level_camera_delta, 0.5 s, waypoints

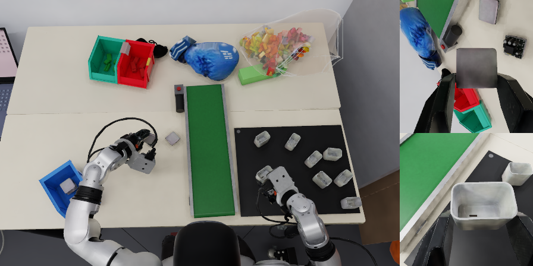R 181 893 235, -42 59 69, 83 -7 56, 46. L -173 876 355, 39 66 65, -52 74 -44, 37. Camera 1008, -1 92 39, 100 1 0

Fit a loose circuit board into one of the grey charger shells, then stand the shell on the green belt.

R393499539489439491485 L552458476554596537486
